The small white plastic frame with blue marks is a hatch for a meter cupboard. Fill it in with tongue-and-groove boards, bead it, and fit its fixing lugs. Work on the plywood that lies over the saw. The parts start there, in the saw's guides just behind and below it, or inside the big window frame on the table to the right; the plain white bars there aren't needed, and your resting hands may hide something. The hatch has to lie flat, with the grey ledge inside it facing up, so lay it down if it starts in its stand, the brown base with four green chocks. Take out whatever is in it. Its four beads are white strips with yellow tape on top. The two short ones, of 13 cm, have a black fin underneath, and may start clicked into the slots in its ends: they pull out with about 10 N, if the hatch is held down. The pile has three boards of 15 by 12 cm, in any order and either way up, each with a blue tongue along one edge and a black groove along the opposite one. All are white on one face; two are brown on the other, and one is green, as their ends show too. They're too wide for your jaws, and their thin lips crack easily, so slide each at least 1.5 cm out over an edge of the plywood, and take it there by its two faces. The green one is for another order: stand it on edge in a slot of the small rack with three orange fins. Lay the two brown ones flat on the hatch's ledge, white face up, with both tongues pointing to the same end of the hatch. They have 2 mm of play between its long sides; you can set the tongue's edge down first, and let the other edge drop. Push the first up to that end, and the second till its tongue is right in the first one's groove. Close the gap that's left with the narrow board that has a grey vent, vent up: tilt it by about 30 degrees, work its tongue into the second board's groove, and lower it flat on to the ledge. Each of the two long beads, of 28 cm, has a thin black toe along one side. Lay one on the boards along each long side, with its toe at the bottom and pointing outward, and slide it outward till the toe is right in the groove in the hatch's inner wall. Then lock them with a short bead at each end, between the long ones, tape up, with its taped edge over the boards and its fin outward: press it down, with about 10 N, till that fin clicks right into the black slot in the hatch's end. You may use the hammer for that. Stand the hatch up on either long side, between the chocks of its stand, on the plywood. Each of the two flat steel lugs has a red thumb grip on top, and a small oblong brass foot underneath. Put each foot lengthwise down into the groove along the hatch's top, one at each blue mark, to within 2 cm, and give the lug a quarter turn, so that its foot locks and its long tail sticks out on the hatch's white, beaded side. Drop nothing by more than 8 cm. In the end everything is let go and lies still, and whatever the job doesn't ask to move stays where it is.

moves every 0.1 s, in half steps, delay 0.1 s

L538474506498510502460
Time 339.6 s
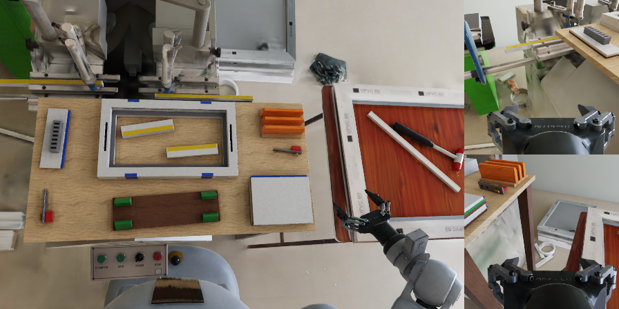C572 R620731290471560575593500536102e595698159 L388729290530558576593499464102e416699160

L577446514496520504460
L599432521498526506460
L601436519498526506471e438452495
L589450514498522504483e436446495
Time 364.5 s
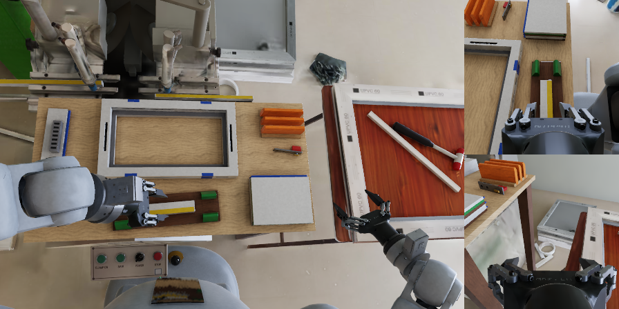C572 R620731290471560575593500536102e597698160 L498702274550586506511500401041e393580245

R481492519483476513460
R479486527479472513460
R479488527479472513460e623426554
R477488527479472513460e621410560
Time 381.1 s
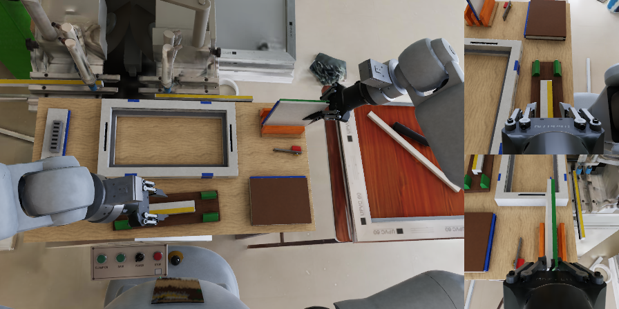C572 R579700331452588498497500600010e639624247 L498702274550586506511500401041e393580245

R498508498
R498510498
R498512498
R500514498
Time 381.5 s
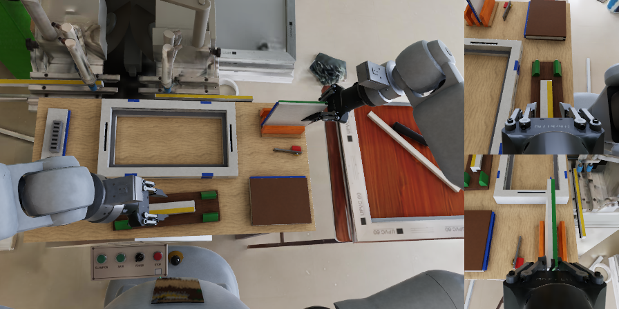C572 R579701331452588498497500600010e638623248 L498702274550586506511500401041e393580245

R500512498e496488502
R500512498e496484502
R500506498
hold
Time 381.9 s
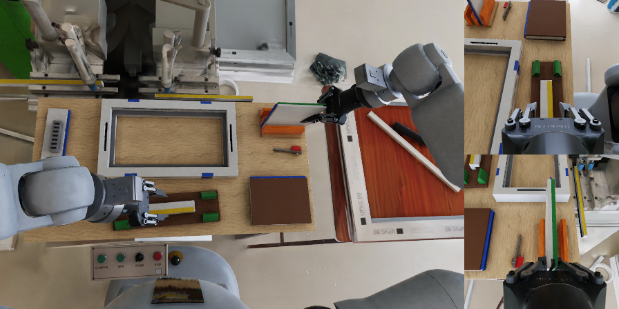C572 R579704331452588498497500600010e638622248 L498702274550586506511500401041e393580245

hold
hold
R498500498500500500517
R500500500500500500517
R500500500500500500514
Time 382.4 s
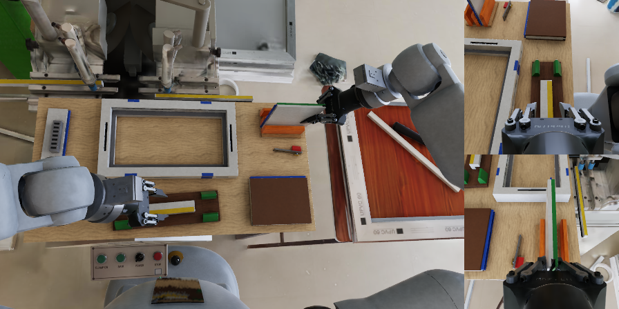C572 R578704331452588498496500600016e638621248 L498702274550586506511500401041e393580245

R500500500500500500505
hold
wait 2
R512480499
R524458501
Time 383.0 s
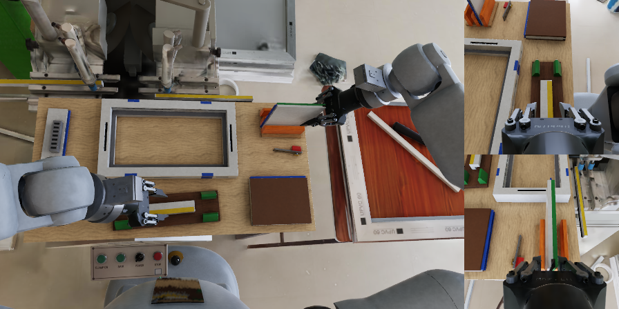C572 R578704331452588498496500600026e638621248 L498702274550586506511500401041e393580245

R532444506
R532442506
R520466505
R508488504
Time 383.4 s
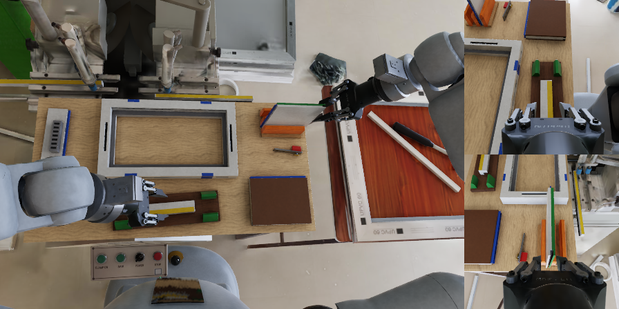C572 R583694331452588497496501600026e638619246 L498702274550586506511500401041e393580245

hold
hold
R527514489502508500474
R553526477506514500474
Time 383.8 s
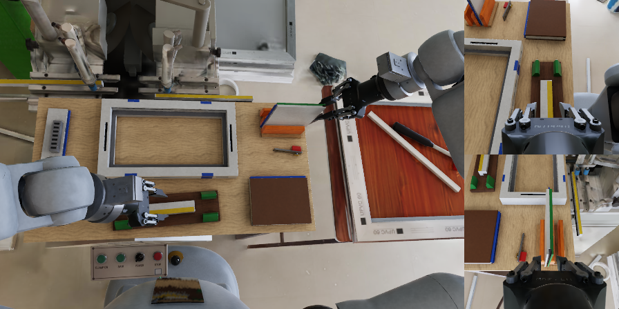C572 R585693331452588499497500600021e639620244 L498702274550586506511500401041e393580245

R563534471506518500484
R535522480504512500500
R492516466496508504500
R468518449492508508500
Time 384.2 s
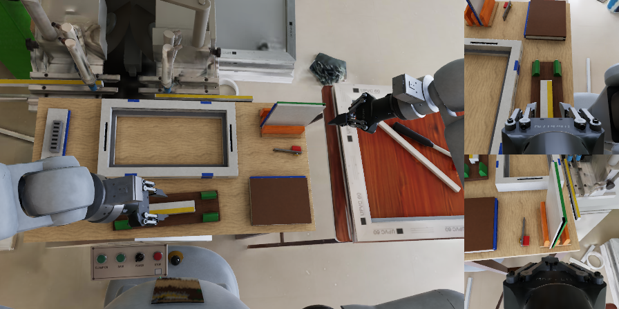C572 R594698327453588506507497600000e643625234 L498702274550586506511500401041e393580245

R465520444490506508500
R459516446488504509500
R447510448484502509500
R443510447482502509500
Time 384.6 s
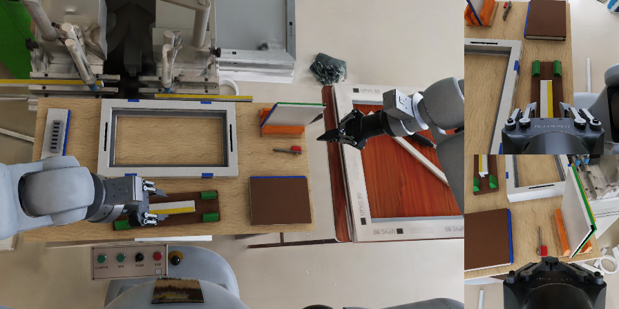C572 R586701316448585502512505599000e645629228 L498702274550586506511500401041e393580245

R466508466488500507500
R466514468486500509500
R460518466483502513500
R460520464482500511500
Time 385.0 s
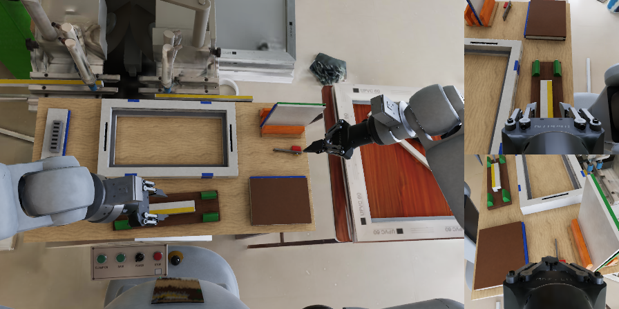C572 R577702309442581494512516598000e645629228 L498702274550586506511500401041e393580245

R473516475486500507500
R475512479488498507500
R477510481488498507500
R481510485488500507500
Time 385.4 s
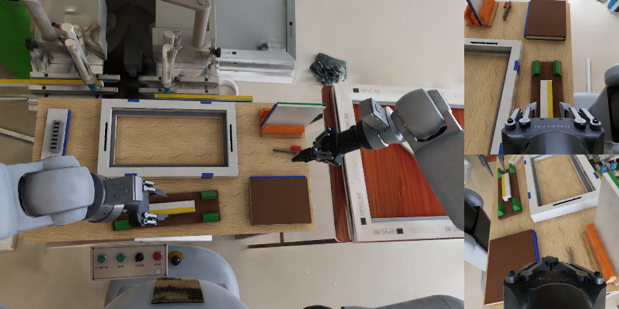C572 R571704304437576486510526596000e645629231 L498702274550586506511500401041e393580245

R485508489490500504500
R490508490494500504500e495486512
R492504492494500502500e496484510
R496504492494500500500
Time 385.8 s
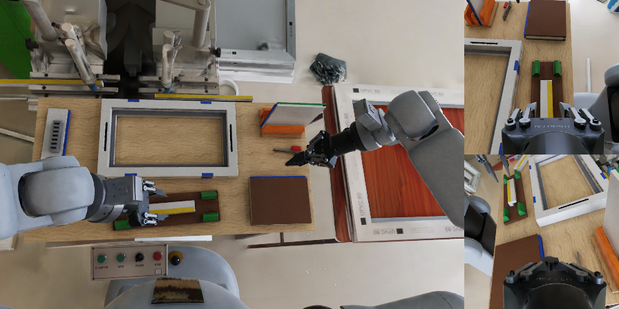C572 R568706302434573482509532594000e644628233 L498702274550586506511500401041e393580245

R492504494496500502500
R492506492496500504500
R492506492496498502500
R496504496
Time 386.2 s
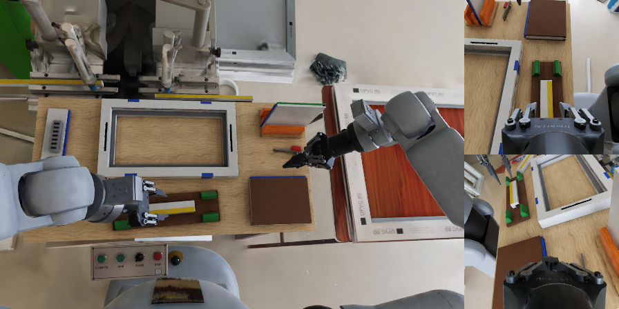C572 R566706300433571480508534594000e643627234 L498702274550586506511500401041e393580245

hold
hold
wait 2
R502530498498502502500
R502560496
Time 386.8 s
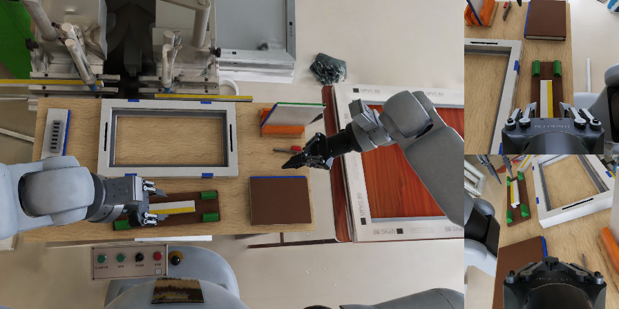C572 R566707300433571479508535593000e643627235 L498702274550586506511500401041e393580245

R506558494
R503526484
R501506474
R500500466
